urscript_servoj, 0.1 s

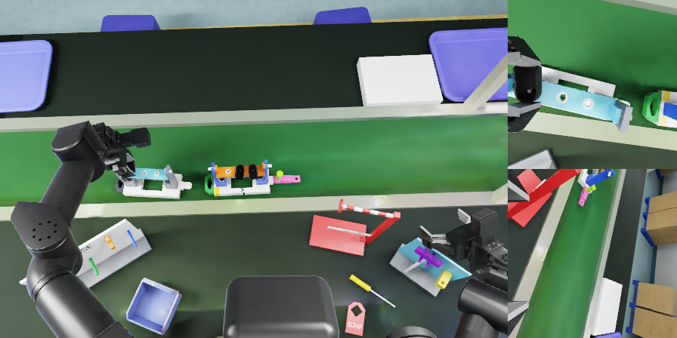R joints 23 -20 -42 -133 1 54 65, 354 -427 252, 75 33 -57, 40 -92 -1, 107. L joints -74 48 -95 -50 16 9 -66, 542 425 141, 2 -15 -99, -98 -19 1, 45. Camera 76 23 1252, 38 2 -92, 1 -100 -2
servoj([0.3967, -0.3447, -0.7339, -2.3285, 0.0123, 0.9490, 1.1414]) # right
rq_move(0) # right
servoj([-1.2946, 0.8313, -1.6601, -0.8805, 0.2738, 0.1597, -1.1573]) # left
rq_move(148) # left

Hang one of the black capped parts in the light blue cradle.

servoj([-1.2815, 0.8186, -1.6598, -0.8604, 0.2752, 0.1515, -1.1498]) # left
rq_move(255) # left
